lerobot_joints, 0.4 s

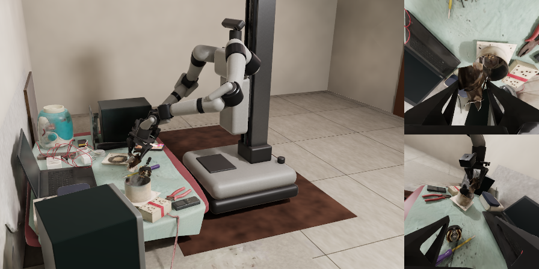R joints -7 51 -35 -90 9 -41 -28, 475 -96 208, 39 90 -16, 85 -29 44, 89. L joints -40 44 -52 -97 -46 -3 -56, 572 136 211, 35 -11 -93, -65 69 -33, 55. Torso joints 158. Base. Camera 888 1691 873, -35 -87 -34, -93 38 0
{"right_j1.pos": -6.8, "right_j2.pos": 51.1, "right_j3.pos": -35.0, "right_j4.pos": -90.5, "right_j5.pos": 9.0, "right_j6.pos": -41.0, "right_j7.pos": -28.2, "right_grip.pos": 99, "left_j1.pos": -39.6, "left_j2.pos": 44.2, "left_j3.pos": -52.0, "left_j4.pos": -96.7, "left_j5.pos": -46.4, "left_j6.pos": -3.4, "left_j7.pos": -56.1, "left_grip.pos": 61, "t1.pos": 157.9, "forward.pos": 0.0, "left.pos": 0.0, "turn_left.pos": 0.0}

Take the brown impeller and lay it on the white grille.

{"right_j1.pos": -6.8, "right_j2.pos": 51.1, "right_j3.pos": -35.0, "right_j4.pos": -90.5, "right_j5.pos": 9.0, "right_j6.pos": -41.0, "right_j7.pos": -28.2, "right_grip.pos": 99, "left_j1.pos": -34.5, "left_j2.pos": 46.4, "left_j3.pos": -47.8, "left_j4.pos": -98.1, "left_j5.pos": -36.1, "left_j6.pos": -7.3, "left_j7.pos": -48.2, "left_grip.pos": 16, "t1.pos": 157.9, "forward.pos": 0.0, "left.pos": 0.0, "turn_left.pos": 0.0}
